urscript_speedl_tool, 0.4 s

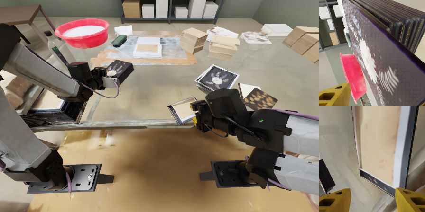R 154 390 244, -28 70 66, 28 71 -65, 48. L -297 393 490, 6 38 92, -13 92 -37, 48. Camera 461, 1 81 58, 100 -1 0

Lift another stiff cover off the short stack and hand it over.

speedl(in_tool([-0.011, -0.111, -0.045, 0.05, -0.07, -0.04]), a=5) # right
rq_move(124) # right
speedl(in_tool([-0.007, -0.065, -0.016, 0.01, 0.00, -0.01]), a=5) # left
rq_move(201) # left
